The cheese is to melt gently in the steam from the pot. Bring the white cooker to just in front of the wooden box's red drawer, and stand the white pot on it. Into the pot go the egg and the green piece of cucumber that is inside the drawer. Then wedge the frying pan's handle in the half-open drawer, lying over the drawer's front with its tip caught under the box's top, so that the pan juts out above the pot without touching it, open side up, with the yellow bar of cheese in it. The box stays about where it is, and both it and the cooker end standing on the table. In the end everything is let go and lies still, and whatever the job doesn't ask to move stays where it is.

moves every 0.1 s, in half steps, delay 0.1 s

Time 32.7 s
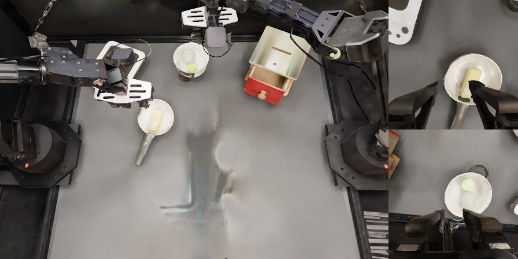C570 R502666380488599500598511518031 L452671330515598512401515504046

R510572506495500504500 L456494537490474494500
R507580502495500504500 L451496540488470495500
R504562501 L463496531493478496500
R506556498 L463498533493476496500
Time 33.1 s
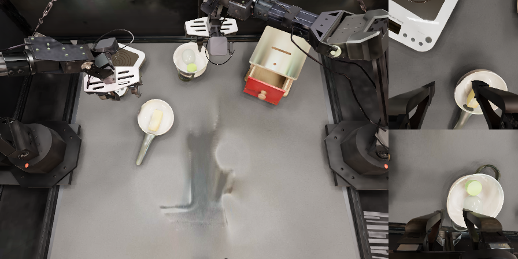C570 R503676381486599499597514519031 L445670337516598510402518487051

R503548495 L458498536491474496500
R503536497 L447498548489466497500
R505526496 L443498551486466495500
R506518498 L445500548486466495500
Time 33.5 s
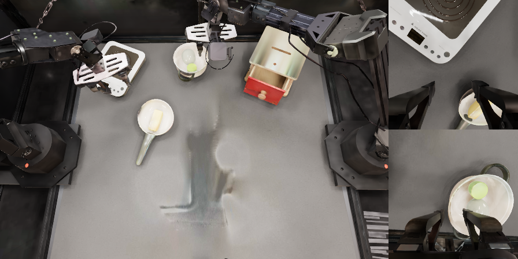C570 R503681382485599498597515519030 L437669344517598507407518470051

R505516496 L445500550486466495500
R505516496495500497470 L447498550488464495500
R503514497498500499470 L448496553489464497500
R504510499498500499483 L451494557489466497500
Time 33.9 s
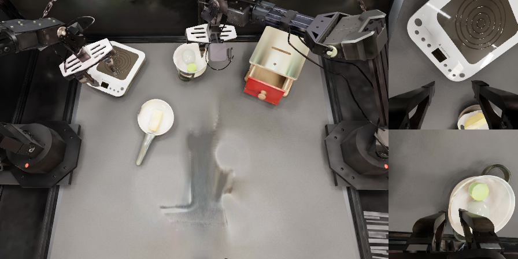C570 R503682381486599498597515519011 L427670352518598502416516449051

R502508499 L452492559489466497500
R502506499 L452494559489466497500
R501506498 L450496559489466497500
R504508499 L450498559491466496500
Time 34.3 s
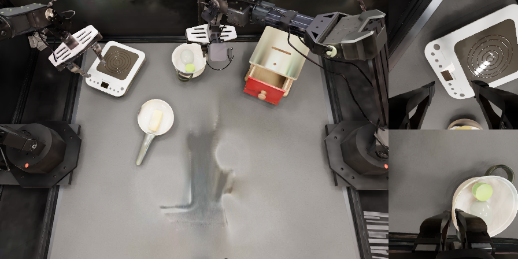C570 R503682381486599497597515519005 L417670361518598498429512431051

R504506499 L450500559489466497500
R502488499 L455504556489466499500
R502472499 L458508551489464499500
R502476499 L476502535496476499500
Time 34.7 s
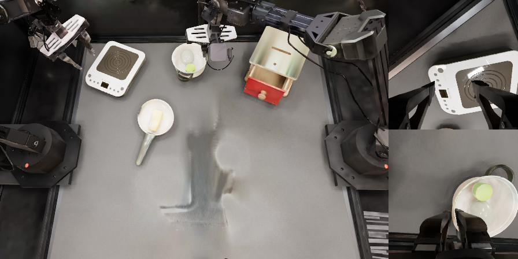C570 R503682381486599497597514519005 L408672370519598494445506417051

R497458503 L485502527498482499500
R495448504 L491504521498486499500
R493440506504500505496 L491506519498486499500
R491440506505500505496 L493504519499488498500
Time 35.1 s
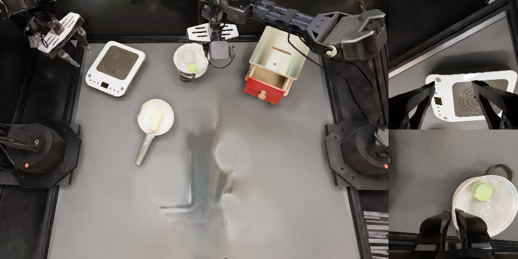C570 R505681380489599494597512519005 L405673373520598493454503411051

R489438507506502507496 L495502518499490498500
R488442508506502509496 L496498516500494500500
R488440508506502509496 L499500513
R488436508506502509496 L501504512
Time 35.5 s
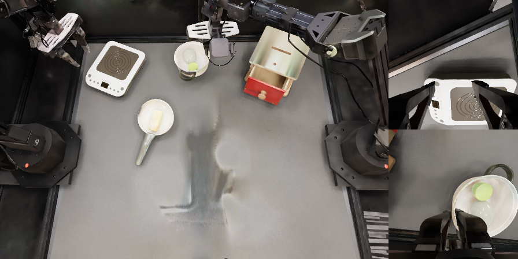C570 R505678380490599494598511519005 L404675374520598492458501409051

R487434506506502509496 L501508510502496499500
R487436506506500509496 L501510510
R489438505506502509496 L502508506
R489446505506502509496 L501504504
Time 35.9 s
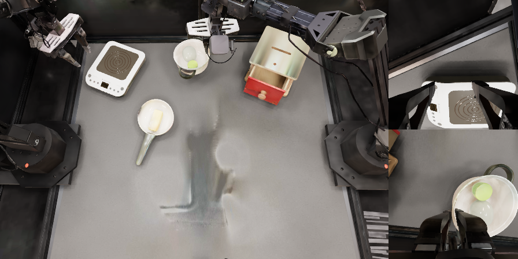C570 R505676380490599494598511519005 L404676375520598493459501409051

R487450506506502509496
R489452505506502509496
R489452505506502509496
R489454505506500509496
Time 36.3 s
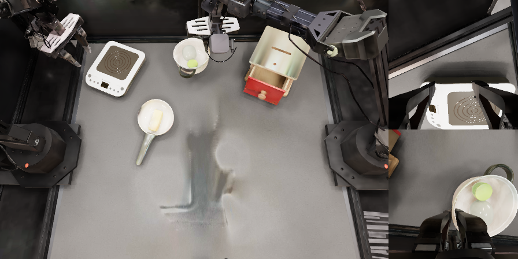C570 R505674381490599494598511519005 L404677376520598493459502409051

R490464503504500507496
R492478500
R495490497
R497494497
